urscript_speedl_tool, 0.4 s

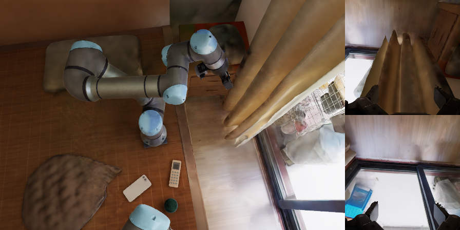R 429 860 -320, 46 88 11, -23 -1 97, 88. L 238 852 499, 47 88 10, -22 1 98, 88. Camera 1284, 0 93 36, 100 0 0

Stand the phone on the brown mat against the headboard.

speedl(in_tool([0.100, 0.147, 0.031, 0.01, 0.26, -0.11]), a=5) # right
rq_move(0) # right
speedl(in_tool([0.000, 0.000, 0.000, 0.00, 0.00, 0.00]), a=5) # left
rq_move(0) # left
